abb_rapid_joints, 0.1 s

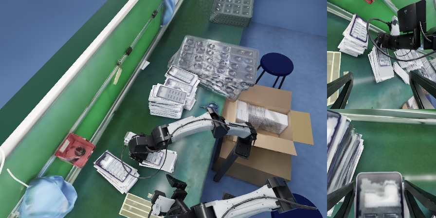R joints 39 144 137 -55 24 29, 505 108 117, 60 -3 -80, 3 -100 7, 84. L joints 36 66 47 -30 60 2, 302 250 225, 78 -50 -38, -18 -76 62, 97. Camera 221 440 1075, 22 -52 -83, -92 -39 0
T_ROB_R: MoveAbsJ [38.6,143.5,137.4,-54.8,23.6,29.2], vmax, fine, tool0;
T_ROB_R: g_MoveTo 83.6;
T_ROB_L: MoveAbsJ [36.1,65.7,46.8,-29.6,59.6,1.8], vmax, fine, tool0;
T_ROB_L: g_MoveTo 97.1;

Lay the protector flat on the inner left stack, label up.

T_ROB_R: MoveAbsJ [38.3,144.1,138.1,-54.2,23.6,29.0], vmax, fine, tool0;
T_ROB_R: g_MoveTo 83.0;
T_ROB_L: g_MoveTo 98.0;
